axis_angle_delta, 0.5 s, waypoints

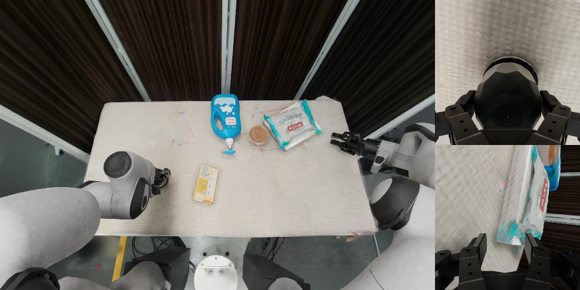R 622 -458 50, 41 81 -42, 19 38 91, 44. L 372 274 71, 13 0 -99, -28 96 -4, 69. Camera 205 12 908, 37 4 -93, 10 -99 0

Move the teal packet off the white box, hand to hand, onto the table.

right position: 0.5 0.0 0.7; rotation: 0.82 0.57 0.06 0.5; gripper: 4.4
left position: 0.4 0.3 -0.6; rotation: 0.76 0.65 -0.03 0.6; gripper: 3.0
